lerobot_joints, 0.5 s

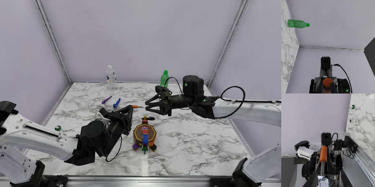R joints 40 84 51 20 -52 79, 222 -36 266, -5 99 -14, 2 -14 -99, 28. L joints -79 89 38 59 -53 -91, 206 41 261, 90 -43 9, -3 14 99, 11. Camera -174 1 659, 77 -1 -64, 0 -100 1
{"right_j1.pos": 40.5, "right_j2.pos": 84.4, "right_j3.pos": 51.4, "right_j4.pos": 19.6, "right_j5.pos": -52.1, "right_j6.pos": 79.0, "right_grip.pos": 30, "left_j1.pos": -79.0, "left_j2.pos": 88.9, "left_j3.pos": 38.1, "left_j4.pos": 58.8, "left_j5.pos": -52.8, "left_j6.pos": -90.9, "left_grip.pos": 12}

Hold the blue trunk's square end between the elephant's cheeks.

{"right_j1.pos": 41.1, "right_j2.pos": 85.2, "right_j3.pos": 52.1, "right_j4.pos": 21.2, "right_j5.pos": -52.9, "right_j6.pos": 79.0, "right_grip.pos": 29, "left_j1.pos": -78.9, "left_j2.pos": 89.2, "left_j3.pos": 38.2, "left_j4.pos": 58.4, "left_j5.pos": -52.4, "left_j6.pos": -90.7, "left_grip.pos": 0}
